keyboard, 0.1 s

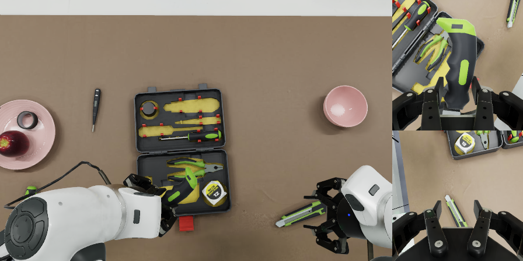R 262 668 -71, -30 95 -4, 12 8 99, 58. L -50 686 -45, 42 91 4, 59 -25 -77, 44. Camera 869, 2 99 16, 100 -2 0

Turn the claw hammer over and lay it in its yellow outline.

R> d9 f5 s4 i1 q5 l3 x1 L> a1 f5 s1 i1 e4 j3 x41
